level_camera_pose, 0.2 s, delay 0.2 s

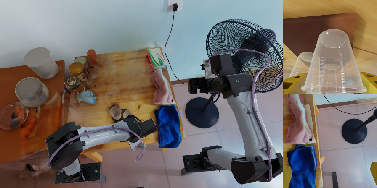R 258 650 401, -5 86 51, 100 1 8, 94. L -94 854 273, -25 87 42, -83 3 -56, 60. Camera 903, -2 87 49, 100 2 0
R564663350495586551600501508094 L477713318475587542417503444060

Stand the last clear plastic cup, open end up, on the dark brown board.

L477714318475587542417503444060
